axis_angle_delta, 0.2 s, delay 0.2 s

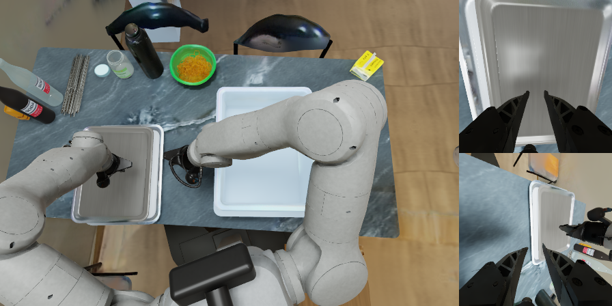R 357 61 173, 19 53 -82, 27 78 57, 34. L 435 286 73, 4 11 -99, 30 95 12, 33. Camera 141 -61 970, 23 -7 -97, -33 -94 -2

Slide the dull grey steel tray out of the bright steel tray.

right position: 0.0 0.0 0.0; rotation: 0.39 0.58 0.71 0.1; gripper: 3.4
left position: -2.6 -8.4 -1.6; rotation: 0.73 -0.11 -0.68 1.3; gripper: 3.3
